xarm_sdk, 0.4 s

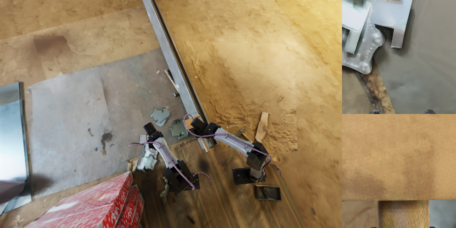R 320 88 188, 20 6 -98, 28 -96 0, 25. L 275 418 196, 2 24 -97, 99 -12 -1, 22. Camera 147 304 1204, 30 -3 -95, -10 -100 0
right.set_servo_cartesian([320.4, 88.1, 188.1, -180.0, -12.0, 16.3])
right.set_gripper_position(235)
left.set_servo_cartesian([274.9, 418.3, 196.0, -179.7, -14.2, 83.0])
left.set_gripper_position(210)

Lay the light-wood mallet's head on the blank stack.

right.set_servo_cartesian([323.8, 142.3, 189.7, -180.1, -14.7, 19.4])
right.set_gripper_position(0)
left.set_servo_cartesian([275.0, 418.3, 196.0, -179.7, -14.2, 82.9])
left.set_gripper_position(205)
